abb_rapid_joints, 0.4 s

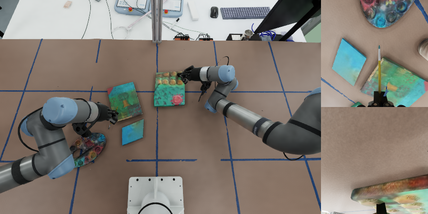R joints 45 -38 24 12 110 199, 692 -144 33, 39 64 -66, -86 51 0, 0. L joints -30 -106 -111 -115 -100 -211, 413 200 135, 26 -24 -93, 68 74 0, 5. Camera 194 -4 829, 34 -2 -94, -1 -100 2
T_ROB_R: MoveAbsJ [44.6,-37.5,24.4,12.3,110.4,199.4], vmax, fine, tool0;
T_ROB_R: g_MoveTo 0.0;
T_ROB_L: MoveAbsJ [-30.4,-105.7,-111.5,-115.0,-99.9,-211.3], vmax, fine, tool0;
T_ROB_L: g_MoveTo 4.6;

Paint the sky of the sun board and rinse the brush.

T_ROB_R: MoveAbsJ [44.4,-37.5,24.3,12.0,110.5,199.4], vmax, fine, tool0;
T_ROB_R: g_MoveTo 0.2;
T_ROB_L: MoveAbsJ [-27.1,-94.4,-118.4,-122.2,-99.0,-205.4], vmax, fine, tool0;
T_ROB_L: g_MoveTo 0.0;
